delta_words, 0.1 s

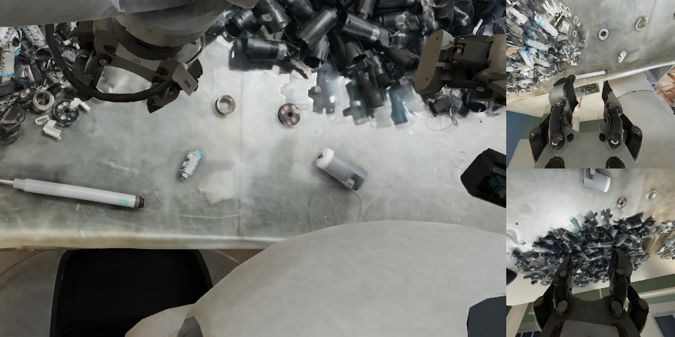R 402 559 159, -9 99 12, -96 -12 24, 66. L 87 588 133, -2 98 -19, 95 -5 -32, 44. Camera 715, 33 94 10, 94 -33 0

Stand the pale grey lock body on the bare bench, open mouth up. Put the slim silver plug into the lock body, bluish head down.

R left 8 down 12 near 19 tipaway 1 ccw 10 tipleft 1 close 5 L right 18 down 18 near 17 tipaway 2 cw 1 tipright 3 close 6
